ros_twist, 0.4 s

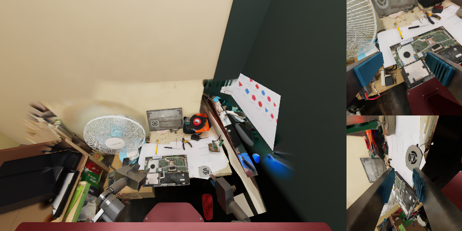R 307 -244 98, 80 21 -57, -55 -14 -82, 31. L 355 196 152, 66 -25 -71, -36 -93 -1, 74. Base. Camera 58 -1 906, 71 0 -70, 0 -100 0

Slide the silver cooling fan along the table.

right_twist: {linear: {x: 0.000, y: 0.000, z: 0.000}, angular: {x: 0.00, y: 0.00, z: 0.00}}
right_gripper: {position: 0.030}
left_twist: {linear: {x: 0.000, y: -0.001, z: 0.000}, angular: {x: 0.00, y: 0.00, z: 0.00}}
left_gripper: {position: 0.074}
cmd_vel: {linear: {x: 0.031, y: 0.003}, angular: {z: 0.000}}
